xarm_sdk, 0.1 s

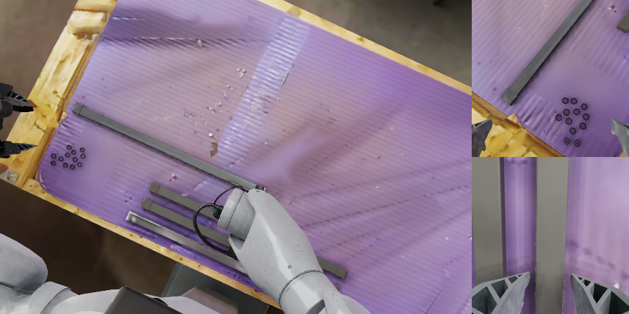R 204 7 21, 0 0 -100, 100 2 0, 27. L 190 479 179, 29 -39 -87, -80 -60 0, 83. Camera 130 -3 1247, 17 8 -98, 43 -90 0
right.set_servo_cartesian([204.2, 6.6, 21.0, -179.9, 0.2, 91.2])
right.set_gripper_position(282)
left.set_servo_cartesian([189.5, 479.5, 178.6, 180.0, -29.4, -53.2])
left.set_gripper_position(850)

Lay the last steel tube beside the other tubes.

right.set_servo_cartesian([204.3, 6.5, 32.9, -179.8, 0.4, 91.2])
right.set_gripper_position(290)
left.set_servo_cartesian([189.8, 479.7, 178.7, 179.9, -29.4, -53.2])
